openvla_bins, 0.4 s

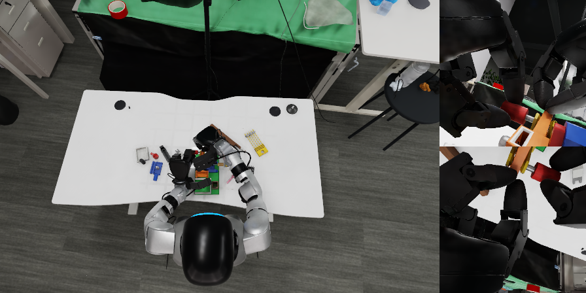R -74 6 1047, -15 35 93, -81 -58 8, 0, tips 6 84 128, 5 91 124, -42 45 65. L -119 30 1052, 20 -62 76, -4 77 64, 13, tips 16 -75 124, 14 -93 129, -36 -43 61. Camera 1091, 0 -36 -93

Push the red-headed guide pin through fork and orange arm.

128 128 128 128 128 128 0 128 128 128 128 128 128 128 128 128 132 127 128 128 128 128 0 128 128 128 128 129 128 128 128 128
